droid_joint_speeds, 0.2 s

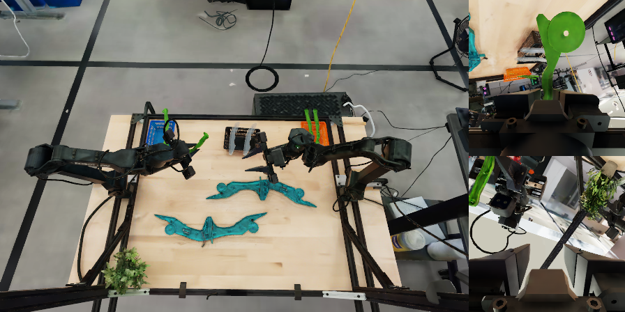R joints -19 89 37 53 -38 -28, 34 -30 244, -33 95 0, -82 -29 -49, 37. L joints 7 59 32 -3 -31 2, 114 156 197, 58 -70 -43, 82 51 27, 15. Camera -299 12 1035, 42 0 -91, 1 -100 1

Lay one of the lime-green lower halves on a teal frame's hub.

[0.09, 0.15, 0.13, 0.05, 0.07, 0.01, 0.54, -0.33, 0.29, -0.22, 1.06, -0.04, 0.60, 1.00]
